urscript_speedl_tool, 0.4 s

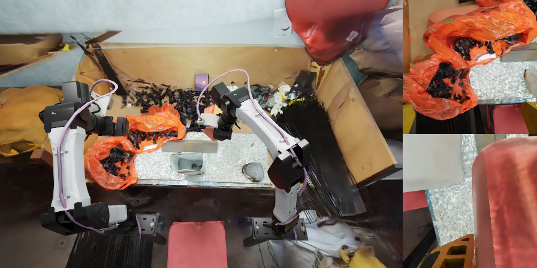R 56 735 436, -24 97 1, 15 3 99, 2. L -327 621 406, 3 89 45, 100 -1 -5, 94. Camera 936, -1 85 52, 100 1 0

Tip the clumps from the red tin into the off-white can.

speedl(in_tool([0.133, -0.106, -0.049, 0.27, 0.37, 0.35]), a=5) # right
rq_move(255) # right
speedl(in_tool([0.000, 0.000, 0.000, 0.00, 0.00, 0.00]), a=5) # left
rq_move(0) # left
